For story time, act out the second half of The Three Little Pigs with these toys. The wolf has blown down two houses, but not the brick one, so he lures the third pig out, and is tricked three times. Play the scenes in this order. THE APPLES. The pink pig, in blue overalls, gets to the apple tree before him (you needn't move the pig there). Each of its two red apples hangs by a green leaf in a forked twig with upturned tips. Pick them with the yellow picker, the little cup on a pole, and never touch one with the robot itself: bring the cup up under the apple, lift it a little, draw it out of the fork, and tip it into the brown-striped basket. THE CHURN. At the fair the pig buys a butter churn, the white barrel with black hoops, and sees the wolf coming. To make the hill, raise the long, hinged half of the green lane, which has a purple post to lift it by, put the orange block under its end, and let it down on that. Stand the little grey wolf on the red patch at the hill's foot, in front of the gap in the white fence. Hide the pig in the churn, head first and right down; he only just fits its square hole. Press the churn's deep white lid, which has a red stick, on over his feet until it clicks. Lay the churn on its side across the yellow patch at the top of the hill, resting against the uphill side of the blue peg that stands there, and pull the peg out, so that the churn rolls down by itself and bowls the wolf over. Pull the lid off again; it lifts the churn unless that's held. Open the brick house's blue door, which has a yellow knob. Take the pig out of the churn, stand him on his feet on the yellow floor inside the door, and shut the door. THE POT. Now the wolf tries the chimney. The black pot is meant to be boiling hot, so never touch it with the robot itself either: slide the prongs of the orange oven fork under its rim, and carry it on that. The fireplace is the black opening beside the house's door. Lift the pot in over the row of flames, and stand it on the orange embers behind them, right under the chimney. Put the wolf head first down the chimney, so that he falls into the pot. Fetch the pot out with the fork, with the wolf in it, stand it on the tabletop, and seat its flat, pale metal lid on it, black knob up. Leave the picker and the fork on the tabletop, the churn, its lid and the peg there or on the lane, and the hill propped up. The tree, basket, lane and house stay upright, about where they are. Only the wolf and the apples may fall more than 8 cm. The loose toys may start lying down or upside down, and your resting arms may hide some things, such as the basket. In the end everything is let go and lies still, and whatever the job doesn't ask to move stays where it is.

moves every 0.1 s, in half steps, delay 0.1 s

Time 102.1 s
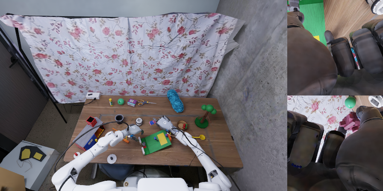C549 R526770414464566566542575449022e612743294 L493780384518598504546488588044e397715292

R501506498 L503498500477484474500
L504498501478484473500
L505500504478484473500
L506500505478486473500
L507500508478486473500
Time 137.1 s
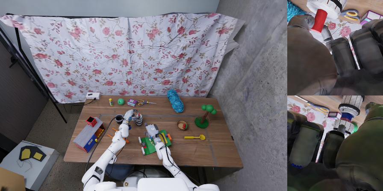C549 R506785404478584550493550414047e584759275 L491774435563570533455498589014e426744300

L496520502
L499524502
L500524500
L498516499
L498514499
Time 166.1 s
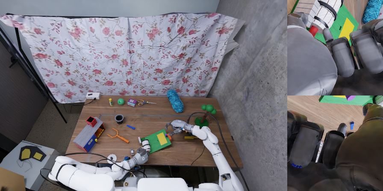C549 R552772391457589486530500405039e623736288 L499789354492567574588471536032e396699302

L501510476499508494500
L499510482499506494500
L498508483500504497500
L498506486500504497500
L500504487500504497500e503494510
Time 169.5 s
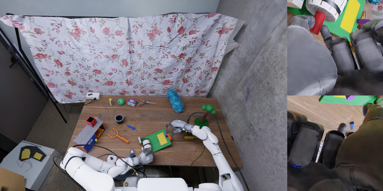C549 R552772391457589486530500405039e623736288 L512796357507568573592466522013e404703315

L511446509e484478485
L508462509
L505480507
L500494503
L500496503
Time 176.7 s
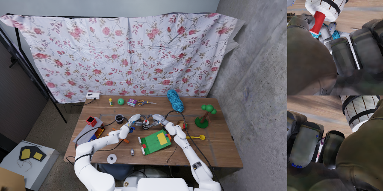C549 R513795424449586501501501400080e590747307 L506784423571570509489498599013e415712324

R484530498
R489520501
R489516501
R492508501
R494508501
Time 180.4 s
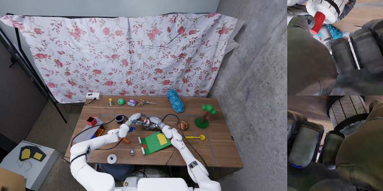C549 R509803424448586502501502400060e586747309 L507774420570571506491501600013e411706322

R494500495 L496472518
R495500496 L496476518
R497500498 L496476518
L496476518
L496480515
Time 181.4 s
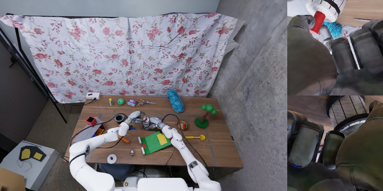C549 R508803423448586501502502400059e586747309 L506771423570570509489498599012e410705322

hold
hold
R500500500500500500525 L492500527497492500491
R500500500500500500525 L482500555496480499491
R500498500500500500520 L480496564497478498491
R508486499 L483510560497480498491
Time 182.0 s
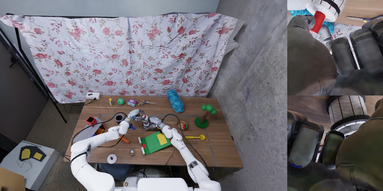C549 R508803423448586501502502400078e586747309 L504771430570570514480501598012e412705324

R516472500 L480528561496478499491
R523468503 L482538555496480499491
R523468503 L486544550496482499491
R524470501 L483548550496480499491
R524472501 L483550548496482499491
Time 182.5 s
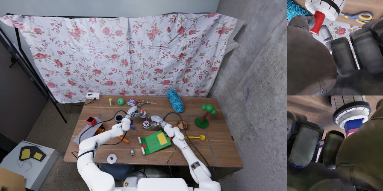C549 R512796423448586501502502400079e589747308 L499777445568569524463504593012e421710329

R516484500 L485556542497484500491
R509496502 L488554534497486500491
R503504500 L493550525497490498491
R504504501 L494540521498492499491e540532501
R504504501 L493528512
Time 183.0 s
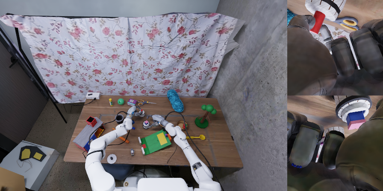C549 R514793423448586501502503400079e591747307 L496789455565570532451506587012e434718332

R503502500 L496526505
L498524503
L500526500497498500491
L501520498
L502516497
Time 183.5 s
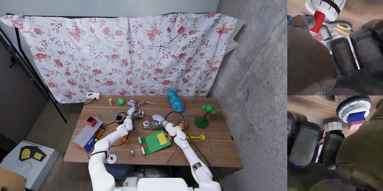C549 R514793423448586501502502400079e591747307 L495793457564570532450507586012e439721332

L502518497
L502520497
L504520495
L502516497
L502510497500500500533
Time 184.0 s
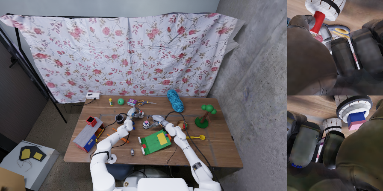C549 R514793423448586501502502400079e591747307 L495796457564570532449507586012e441723332

L502508494500500500533
L502508494500502500522
L504506495
L500506497
L504504495
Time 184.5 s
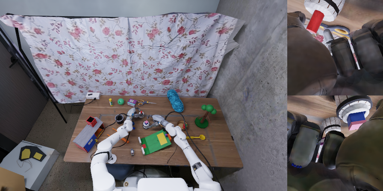C549 R514793423448586501502502400079e591747307 L495797457564569532450506586039e442723332

L502502497
hold
hold
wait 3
Le505476517
Le517454534
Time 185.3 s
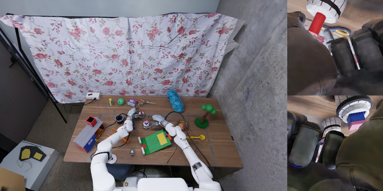C549 R514793423448586501502502400079e591747307 L495797456565569532449508586039e442723333

L503498502502504507500e530442539
L502494504504504508500e544444537
L494480513505502507500e557442537
L492480514505502507500e572446534
L484480513507502508500e586452530
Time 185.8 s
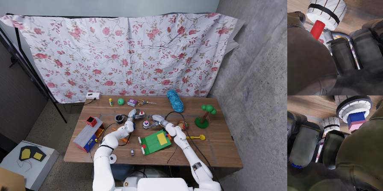C549 R514793423448586501502502400079e591747307 L498799455567568531449512585039e450715338

L478478515507502511500e571460523
L476478517509504512500e556468516
L476476517509504512500e541474512
L476476517507504513500e525478510
L478478515507504511500
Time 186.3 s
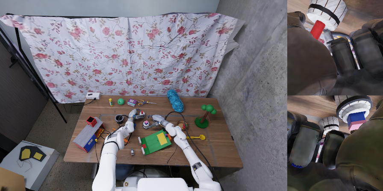C549 R514793423448586501502502400079e591747307 L498800455566568531449511586039e457711341

L479478517506500505500
L481478518506498502500
L481478518506496502500
L481478518506496502500
L481478518506498502500
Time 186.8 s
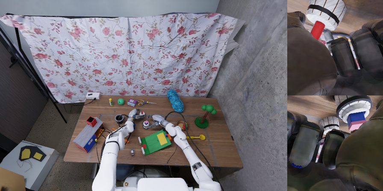C549 R514793423448586501502502400080e591747307 L498800454565569530451509587039e458711341

L481478518
L481478518
L481478518
L481478518
R502482501 L463446509505498504500
R502464501 L447414499506498505500
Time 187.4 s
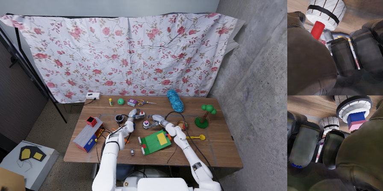C549 R514793423449586501502502400080e591747307 L498800452565570528452509587040e456708341

R500468503 L421408504514500511495
R499486502 L404408521524500514495
L402424524526498513500
L405438514523500516500
L401444509525504520500
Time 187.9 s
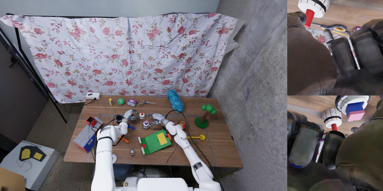C549 R514788424448586501502502400080e592747307 L486793446560575529458498591037e447696344

L409446515522500517500
L410450511521500519500
L412448499521504525500
L419450510518498516500
L423450508516498518500
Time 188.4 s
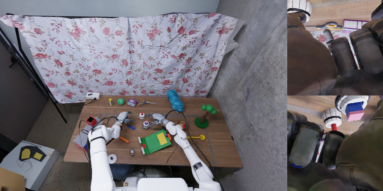C549 R514788423448586501502502400080e592747307 L472792439548582533470480593037e437692343

L418454494519504525500e454454487
L427452506515498517500
L425452505513496516500
L425456489515504527500
L407458483515502532500
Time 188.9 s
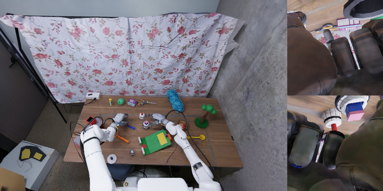C549 R514788423448586501502502400080e592747307 L462791431534587536484468593037e429686340

L413454485515500530500
L421458481512502530500
L423464475509502530500
L421468471508502532500e470450474
L421472468505500532500e460456463
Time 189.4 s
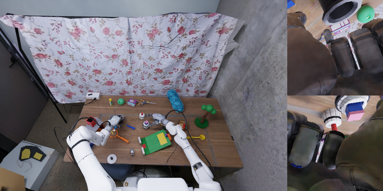C549 R514788423448586501502502400080e592747307 L449788422509591541505458591037e417677332

L420476465505500532500
L424476463505500532500
L425480459502498532500
L425482456501496531500
L429486451499496530500e433502407
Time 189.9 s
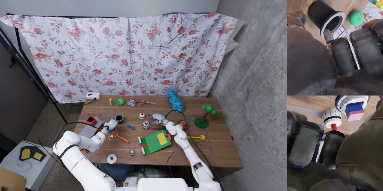C549 R514788423448586501502502400080e592747307 L436785412482587546526459588037e406672321

L429492444499496530500e435516392
L432496441498494529500
L438504436495494529500
L442508431492494529500
L450520430491490531500
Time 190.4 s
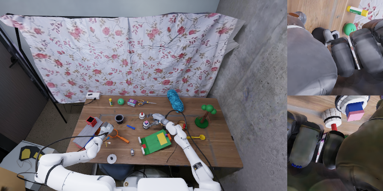C549 R514788423448586501502502400080e592747307 L422782401454574549540468586037e392678296

L475522455493492512500
L502526471491498495500
L503526477489500494500
L503524480491500495500
L503526480491500495500
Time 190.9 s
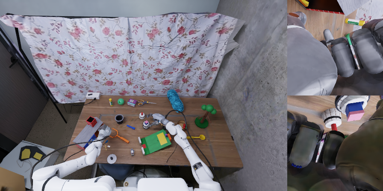C549 R514788423448586501502502400080e592747307 L417781396444568547540473587037e390684285

L503526480491500495500
L503516487494500498500
L502508494
L501506496
L501504498
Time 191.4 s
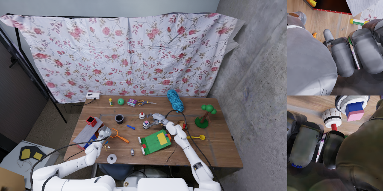C549 R514788423448586501502502400080e592747307 L417784394445571545539475588037e390683285

hold
hold
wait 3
Le500502497
L502500501e500502497
L503500502e500502500
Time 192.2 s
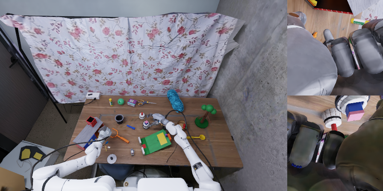C549 R514788423448586501502502400080e592747307 L417784394445571544539475588037e390683285

L506500505500502500500e500502503
L508500509500504500500e501502506
L511500511499506502500e499504507
L512500514e500504510
L513500516500504503500e501506511
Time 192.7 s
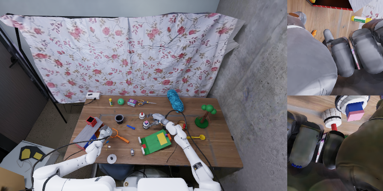C549 R514788423448586501502502400080e592747307 L419784396446571545542476588037e390684286

L518502516502506501500e502508514
L523504516500506500500e502510514
L523506516499506502500e502512514
L526506518499508502500e502514514
L532506518500508500500e502516514
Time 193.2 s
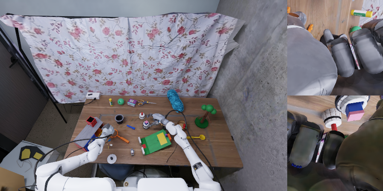C549 R514788423448586501502502400080e592747307 L423785400447570548546476586037e391686290

L531506519500506500500e502518514
L533508516500508500500e503520512
L537508514500508500500e504522511
L537510514500508500500e504524511
L541510512500508497500e504526508
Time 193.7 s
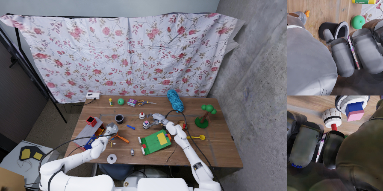C549 R514788423448586501502502400080e592747307 L433786404451570552552476582037e392692293

L538510510500506497500e503528505
L537510508500504497500e503530502
L536510506500504497500e506532499
L536508503501506496500e504532495
L532508502e503532492
